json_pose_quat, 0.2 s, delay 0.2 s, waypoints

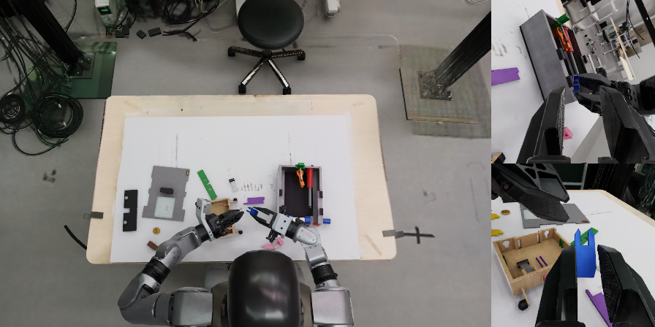R 236 2 122, 46 88 -14, 88 -44 14, 15. L 234 50 143, 50 -84 -21, -36 -42 83, 25. Camera 65 38 1115, 31 -1 -95, -1 -100 1
{"right": {"position": [0.236, 0.002, 0.122], "rotation": [0.297, -0.615, -0.435, -0.586], "gripper": 0.015}, "left": {"position": [0.234, 0.050, 0.143], "rotation": [0.537, 0.779, -0.005, 0.324], "gripper": 0.025}}

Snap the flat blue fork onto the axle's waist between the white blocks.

{"right": {"position": [0.237, 0.004, 0.131], "rotation": [0.301, -0.602, -0.436, -0.597], "gripper": 0.000}, "left": {"position": [0.236, 0.043, 0.136], "rotation": [0.541, 0.781, -0.003, 0.312], "gripper": 0.024}}
